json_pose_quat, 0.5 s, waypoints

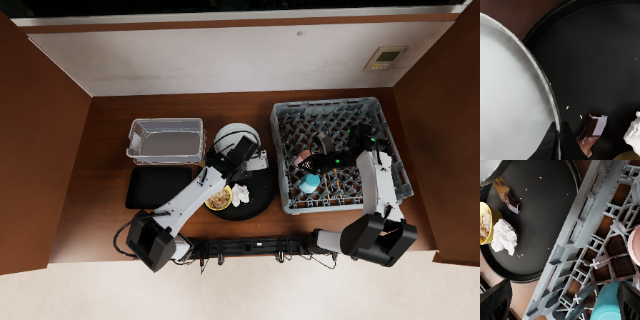R 285 -224 186, 20 61 -77, 42 -76 -50, 77. L 306 8 152, 39 -21 -90, -92 -19 -36, 4. Camera 35 25 895, 36 0 -93, -4 -100 -1
{"right": {"position": [0.285, -0.224, 0.186], "rotation": [0.299, -0.924, -0.172, -0.166], "gripper": 0.077}, "left": {"position": [0.306, 0.008, 0.152], "rotation": [0.048, -0.737, 0.636, -0.224], "gripper": 0.004}}

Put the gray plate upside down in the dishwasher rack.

{"right": {"position": [0.316, -0.183, 0.206], "rotation": [0.449, -0.884, -0.004, -0.129]}, "left": {"position": [0.308, 0.023, 0.194], "rotation": [0.003, -0.612, 0.751, -0.247], "gripper": 0.000}}
